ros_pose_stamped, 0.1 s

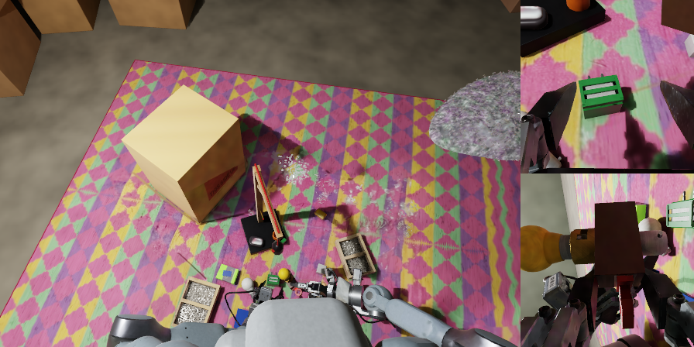R 267 -60 181, 24 91 -34, -9 -33 -94, 36. L 287 15 112, 71 -35 -61, -37 -92 11, 69. Camera 42 43 1476, 48 0 -88, -3 -100 -2
right_pose: {position: {x: 0.2674, y: -0.0603, z: 0.1814}, orientation: {x: -0.812, y: 0.105, z: -0.074, w: 0.569}}
right_gripper: {position: 0.0360}
left_pose: {position: {x: 0.2872, y: 0.0146, z: 0.1120}, orientation: {x: 0.887, y: -0.145, z: 0.420, w: 0.128}}
left_gripper: {position: 0.0692}

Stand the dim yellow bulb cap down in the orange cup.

right_pose: {position: {x: 0.2669, y: -0.0608, z: 0.1811}, orientation: {x: -0.813, y: 0.105, z: -0.074, w: 0.569}}
right_gripper: {position: 0.0000}
left_pose: {position: {x: 0.2855, y: 0.0163, z: 0.1429}, orientation: {x: 0.860, y: -0.185, z: 0.438, w: 0.186}}
left_gripper: {position: 0.0693}
